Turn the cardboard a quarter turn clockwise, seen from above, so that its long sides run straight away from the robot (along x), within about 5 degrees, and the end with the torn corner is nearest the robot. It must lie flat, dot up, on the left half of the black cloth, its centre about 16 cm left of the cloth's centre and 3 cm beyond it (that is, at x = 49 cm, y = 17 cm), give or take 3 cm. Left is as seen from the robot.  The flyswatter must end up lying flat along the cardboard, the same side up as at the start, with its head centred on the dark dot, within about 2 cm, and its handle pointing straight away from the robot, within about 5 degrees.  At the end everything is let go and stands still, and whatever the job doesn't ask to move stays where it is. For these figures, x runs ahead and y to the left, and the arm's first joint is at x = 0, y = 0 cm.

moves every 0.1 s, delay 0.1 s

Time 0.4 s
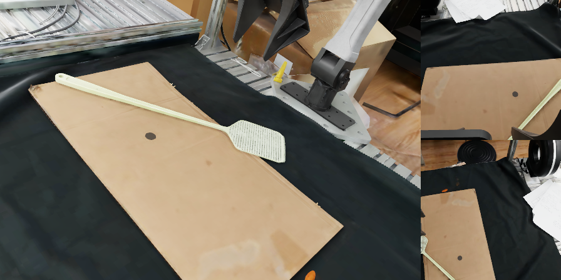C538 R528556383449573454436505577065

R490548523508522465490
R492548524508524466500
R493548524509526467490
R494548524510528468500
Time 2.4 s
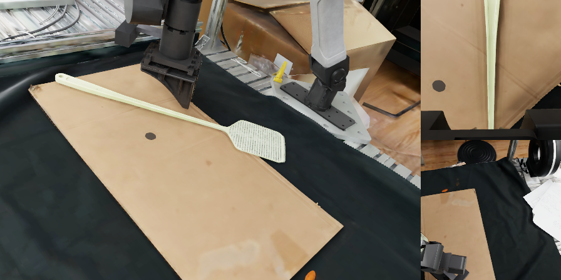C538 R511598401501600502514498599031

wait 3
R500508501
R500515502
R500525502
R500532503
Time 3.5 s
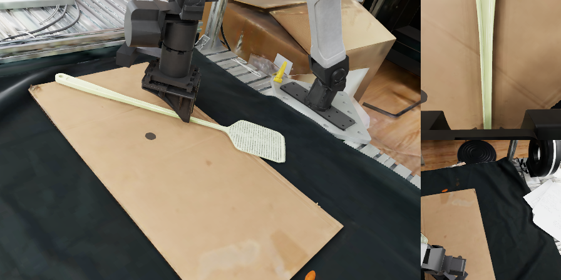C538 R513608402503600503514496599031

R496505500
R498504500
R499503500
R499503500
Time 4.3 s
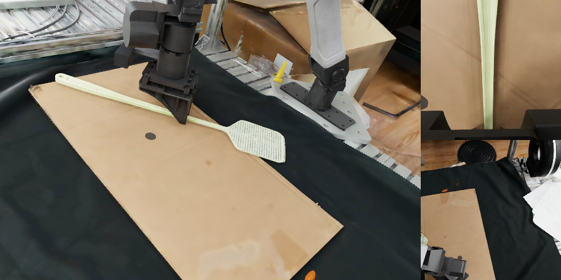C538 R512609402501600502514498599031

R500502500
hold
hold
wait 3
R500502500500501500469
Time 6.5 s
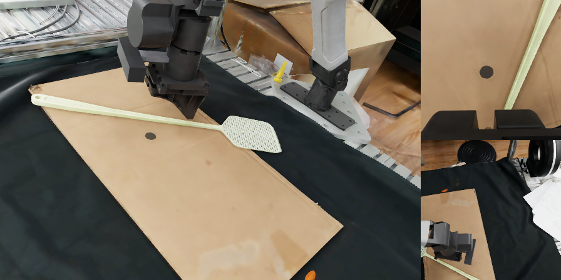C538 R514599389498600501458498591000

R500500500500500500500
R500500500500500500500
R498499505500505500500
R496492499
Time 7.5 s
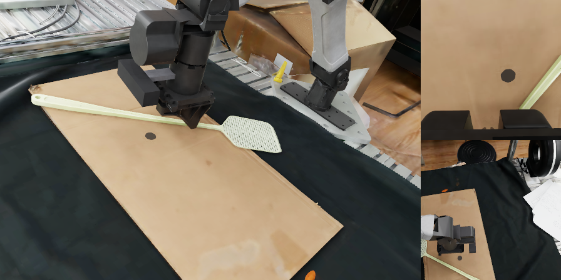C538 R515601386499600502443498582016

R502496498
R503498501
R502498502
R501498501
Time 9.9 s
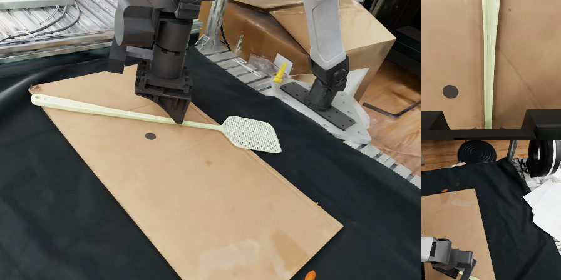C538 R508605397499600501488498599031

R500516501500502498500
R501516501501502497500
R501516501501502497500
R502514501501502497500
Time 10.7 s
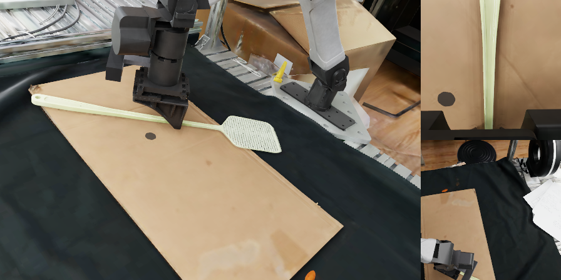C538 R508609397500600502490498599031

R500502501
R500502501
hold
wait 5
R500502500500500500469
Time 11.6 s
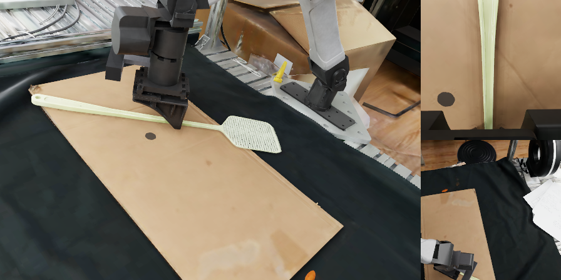C538 R508609397501600501490499600031

R500502500500500500469
R500500501501500500483
R501500501501500500492
R501500501501500500492
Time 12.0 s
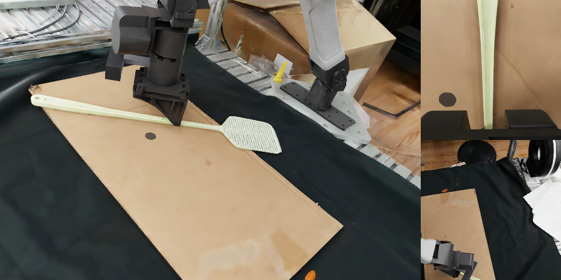C538 R508609396501600500491500600008

R501500501501500500492
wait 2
R501493501
R501487501501499500492
R502478498501494500492
R504468494501489500492
R505466489500481500492
R506467481499473501492
R510473476499466501492
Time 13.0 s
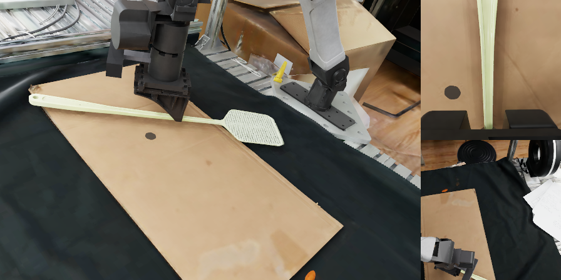C538 R509605396501600502483499599008

R512477474499461500492
R511480473499457500492
R510483473499456500492
R509487473500455500492
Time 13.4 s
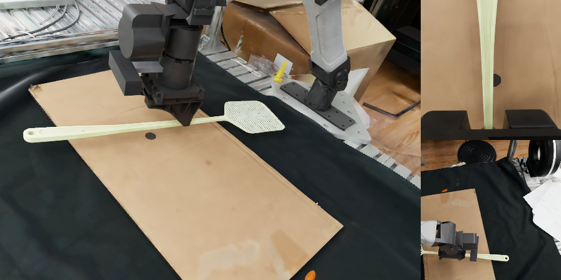C538 R512602387500600501450499586008

R510489474500454500492
R510489473500454500492
R509488473499453500492
R508487472499453500492
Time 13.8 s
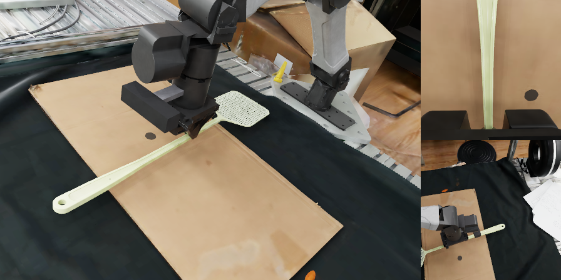C538 R516602379499600502418499558008

R507487471499453500492
R508488471499453501492
R508489471499453501492
R508490470499453501492
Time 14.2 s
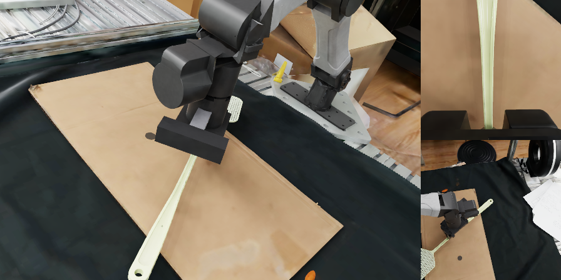C538 R519602370499600501402498518008

R507490469499453501492
R507493468499454501492
R507494468498454501492
R506496470498457501492
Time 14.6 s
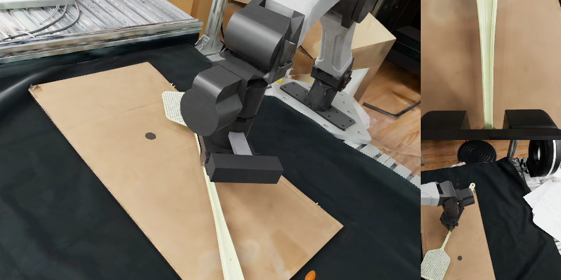C538 R523602363498600501403499475008

R504497471498460501492
R503499476498468501492
R502500480498475501492
R501497486498483500492
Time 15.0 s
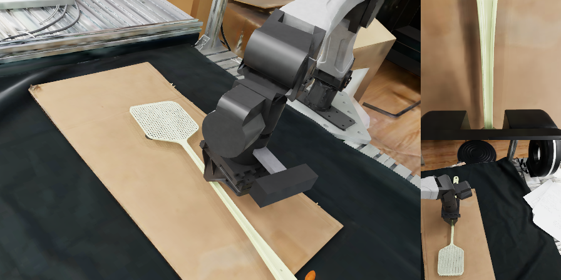C538 R525604356498600501417498444008

R501495490498489500492
R502494493498493500492
R502494494498495500492
R502494494499496500492
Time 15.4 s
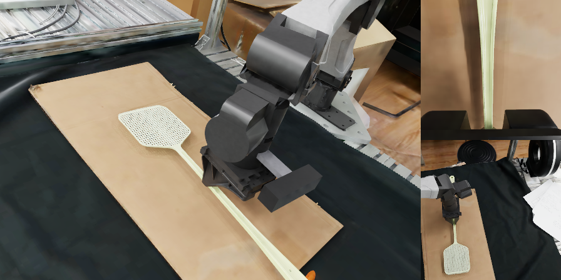C538 R525605355497600500422498437008

R502492494499496500492
R502492494499496500492
R502492495
R501494497
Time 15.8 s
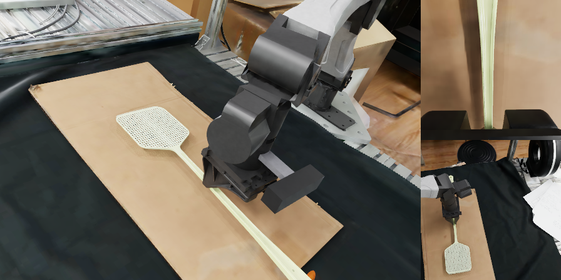C538 R525604354497600499424497435008

R501496500
R500497501
R500498501
R500498500
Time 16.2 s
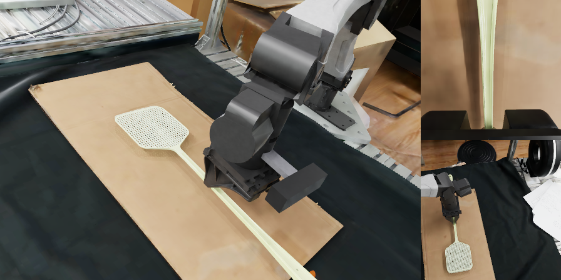C538 R525603354497600500425498434008

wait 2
R501505499
R502512499
R502516499
R502520499
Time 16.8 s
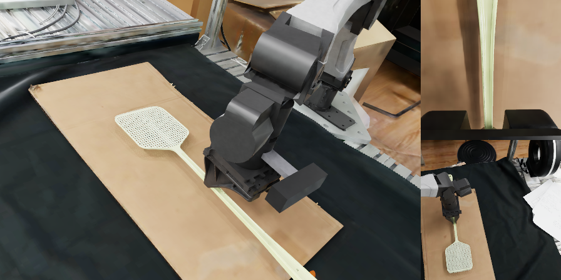C538 R525604354497600499425497434008

R502516499499500500522
R501512498499500500522
R502510499500500500521
R501508499
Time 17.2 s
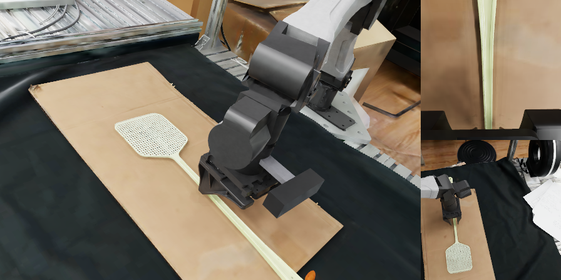C538 R525606354497600499425497434030

R502508500
R502508500
R502508500
R500497503
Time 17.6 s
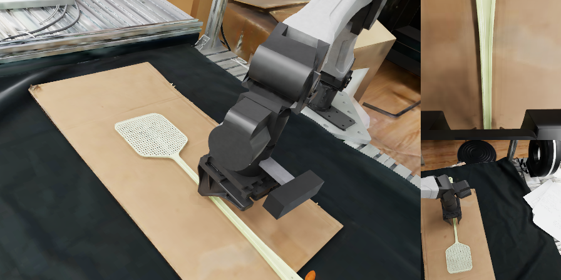C538 R525607353497600498425497434031

R498486505
R487476520500503500500
R476466535500504501500
R460464555499506503500
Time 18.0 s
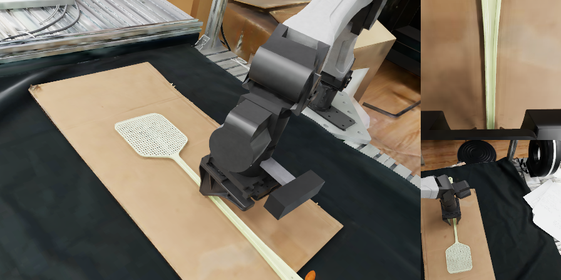C538 R525607355498600500425498434031

R449464572499508505500
R444472580500508506500
R443481578500506506500
R444488573500505507494
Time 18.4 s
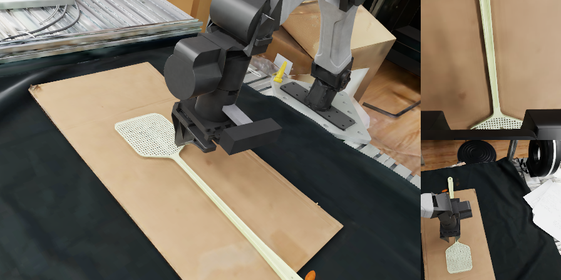C538 R513600373497600499419497442031

R444489571500504508494
R443487571499504509494
R442484572499503509500
R442485573499504509492
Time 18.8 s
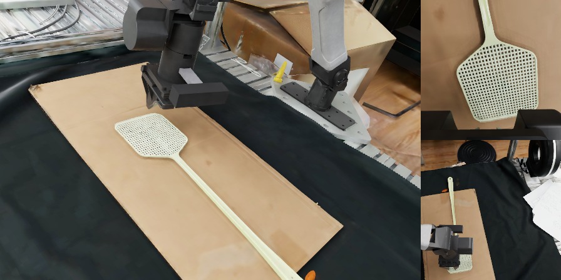C538 R494601400494600500413495451019

R440485572500504509500
R441490568500503508492
R446498565501502506500
R457505557501502503495
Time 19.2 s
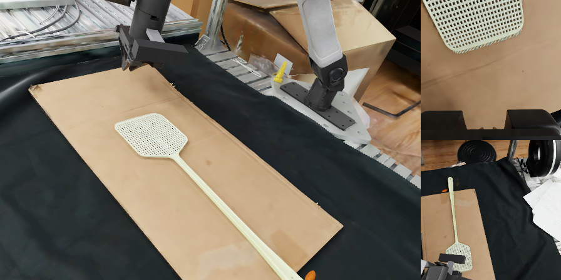C538 R476598424485599499410487459010

R464506550501501502500
R475508538501501501493
R484509530
R497511518
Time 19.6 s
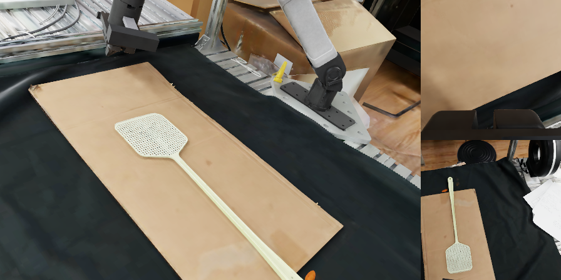C538 R464601438482598501409483462000

R505513511
R511513507
R514509506499500501500
R509496506499501504500
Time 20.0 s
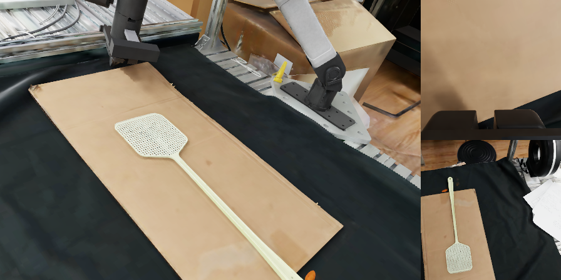C538 R467610442487599502409488461000

R507490506499502505500
R507492506499502504500
R509494506499502503500
R511495507
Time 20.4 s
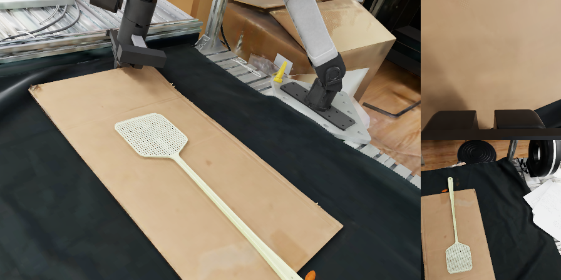C538 R469611442482598501409484461000

R512497507
R511497506
R510497506
R510497507500502497500
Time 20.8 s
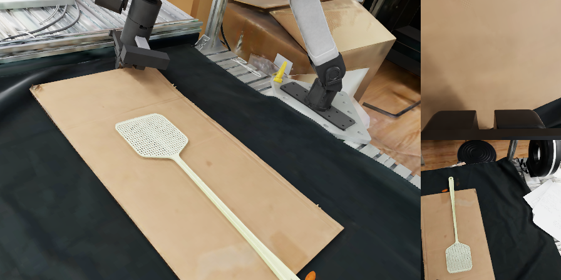C538 R469611442480598501410482461000

R510497507500502497500
R510497507500502497500
R510497506500502497500
R509497505500502497500
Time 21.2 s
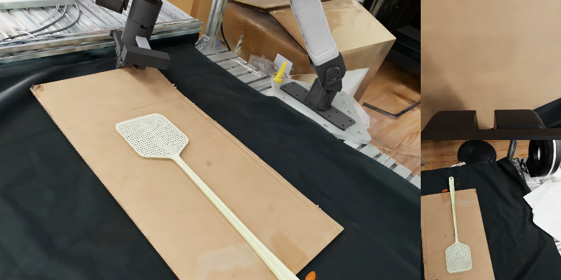C538 R470611442480598501410482461000

R506497504
R503497502
R501497501
R499497500
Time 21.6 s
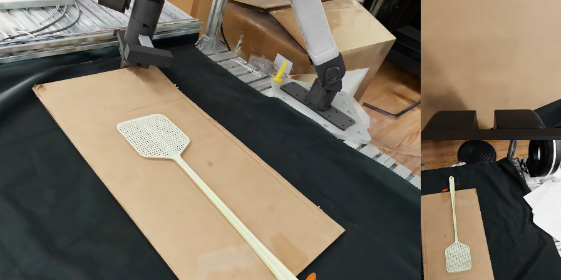C538 R472611443483599501409485462000

R498497500
R497497499
R496497499
R496497499
R496497499
R496497499
R496497499
R499496500
R502495500
R505495501
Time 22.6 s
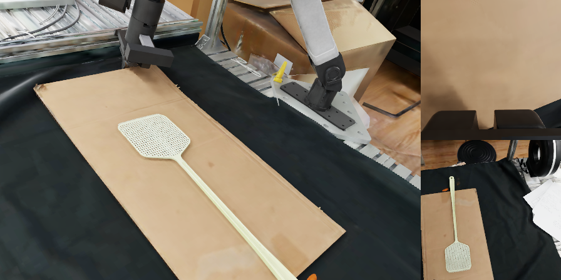C538 R473611444484599501408485463000

R508498502
R505502502
R501504501
R497504501
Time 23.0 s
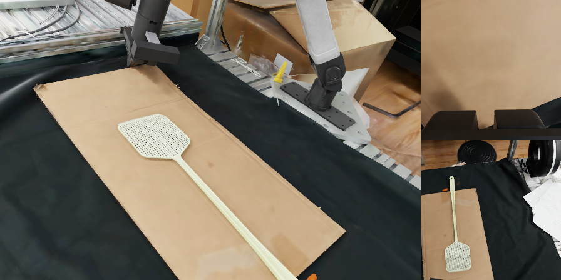C538 R476609444484599501408486463000

R496503501
R496503501
R495503501
R495502501
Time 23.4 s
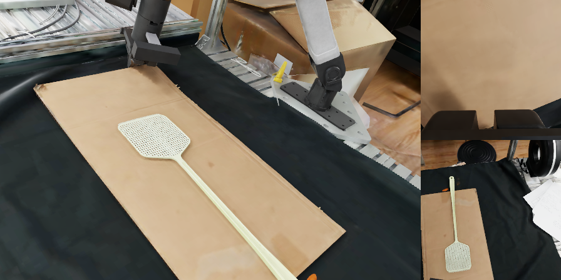C538 R476609444484599501408486463000

R496502501
R498502501
R500502501
R501502501
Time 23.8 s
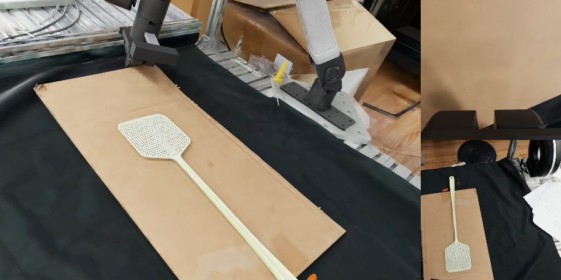C538 R475609444482598501409483463000

R501502500
R501502500
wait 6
R506501500
R511501500
R515500500
R516497500
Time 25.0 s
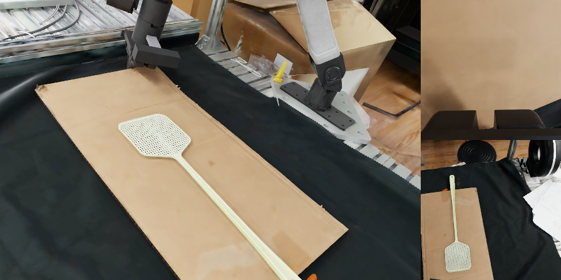C538 R476610444482598501409484462000

R519497500
R520499499
R524499498
R527499497501500499500
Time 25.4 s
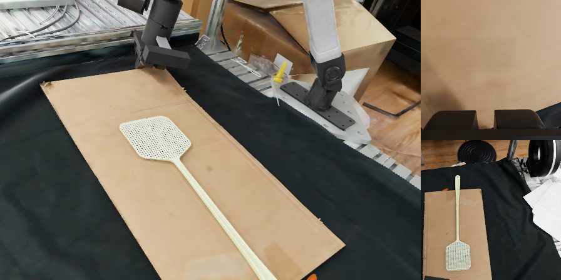C538 R481610445481598501409483462000

R533499494
R536499493502500499500
R539500489
R540499486502499499500
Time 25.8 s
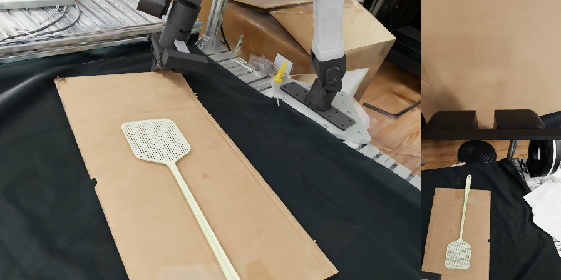C538 R492610445482598503409484462000

R540499484502499499500
R540499483502499499500
R539499482501504499500
R538500481500510500500
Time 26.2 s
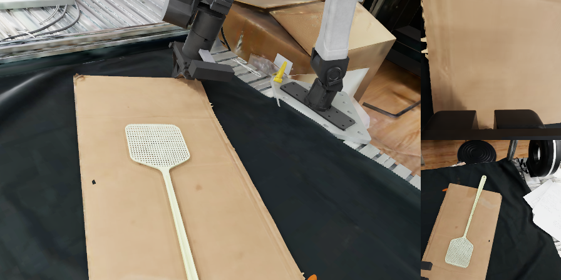C538 R505609442482598506410486459000

R538500480499514500500
R538500479499517500500
R539500478498518499500
R539500477498518499500
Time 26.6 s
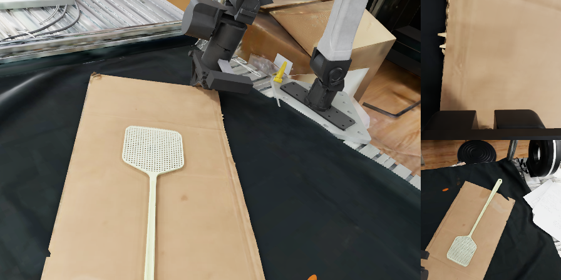C538 R516609436482598508407486467000

R536500479498517499500
R534500482499516498500
R528500486499514498500
R524500490499512498500
